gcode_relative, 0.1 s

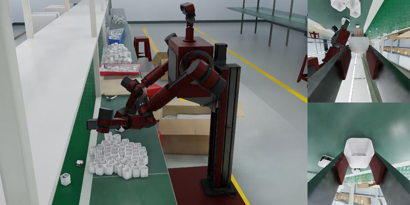R 422 -67 29, 35 -31 -89, 65 76 -1, 34. L 504 169 174, 0 -97 -26, 100 0 1, 26. Base. Camera 455 1819 868, -12 -93 -34, -99 12 0

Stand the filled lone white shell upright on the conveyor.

T1 G91 G1 X-0.3 Y0.3 Z8.0 A0.7 B0.4 C-0.3 S0.0
T2 G91 G1 X0.0 Y0.0 Z0.0 A0.0 B0.0 C0.0 S0.0
